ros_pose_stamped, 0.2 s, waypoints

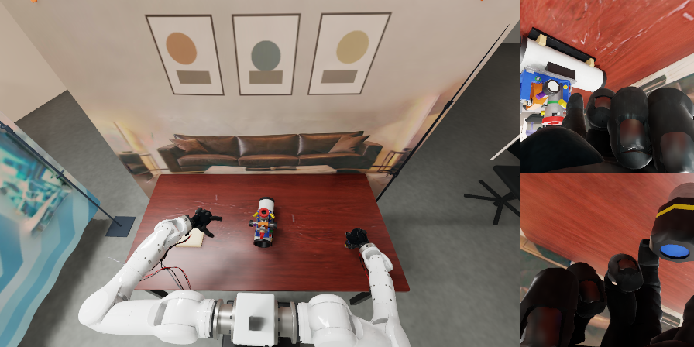R 417 -497 84, 2 17 -99, -99 13 0, 33, tips -56 -132 168, -27 -171 163, -30 -151 102, -14 -149 95, -2 -130 70. L 412 254 246, -14 -40 -91, 94 -34 1, 73, tips -57 113 204, -34 196 198, -1 133 118, 2 131 100, 14 126 83. Camera -71 -30 1282, 63 4 -77, 4 -100 -2
right_pose: {position: {x: 0.4173, y: -0.4972, z: 0.0845}, orientation: {x: -0.658, y: 0.748, z: 0.056, w: 0.065}}
right_gripper: {position: 0.0330}
right_thumb: {thumb_x: -0.0565, thumb_y: -0.1317, thumb_z: 0.1677}
right_index: {index_x: -0.0275, index_y: -0.1705, index_z: 0.1627}
right_middle: {middle_x: -0.0302, middle_y: -0.1507, middle_z: 0.1018}
right_ring: {ring_x: -0.0138, ring_y: -0.1491, ring_z: 0.0951}
right_little: {little_x: -0.0025, little_y: -0.1301, little_z: 0.0698}
left_pose: {position: {x: 0.4116, y: 0.2539, z: 0.2463}, orientation: {x: 0.801, y: 0.558, z: -0.175, w: 0.127}}
left_gripper: {position: 0.0730}
left_thumb: {thumb_x: -0.0570, thumb_y: 0.1125, thumb_z: 0.2039}
left_index: {index_x: -0.0344, index_y: 0.1960, index_z: 0.1984}
left_middle: {middle_x: -0.0009, middle_y: 0.1331, middle_z: 0.1178}
left_ring: {ring_x: 0.0023, ring_y: 0.1313, ring_z: 0.0997}
left_little: {little_x: 0.0142, little_y: 0.1259, little_z: 0.0832}

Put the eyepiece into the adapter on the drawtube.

right_pose: {position: {x: 0.4211, y: -0.4801, z: 0.1354}, orientation: {x: -0.669, y: 0.739, z: 0.050, w: 0.065}}
right_gripper: {position: 0.0251}
right_thumb: {thumb_x: -0.0565, thumb_y: -0.1318, thumb_z: 0.1677}
right_index: {index_x: -0.0275, index_y: -0.1706, index_z: 0.1627}
right_little: {little_x: -0.0026, little_y: -0.1301, little_z: 0.0695}
left_pose: {position: {x: 0.4116, y: 0.2538, z: 0.2462}, orientation: {x: 0.801, y: 0.558, z: -0.175, w: 0.127}}
left_gripper: {position: 0.0751}
left_thumb: {thumb_x: -0.0562, thumb_y: 0.1129, thumb_z: 0.2039}
left_index: {index_x: -0.0339, index_y: 0.1955, index_z: 0.1984}
left_ring: {ring_x: 0.0022, ring_y: 0.1314, ring_z: 0.0996}
left_little: {little_x: 0.0143, little_y: 0.1258, little_z: 0.0834}
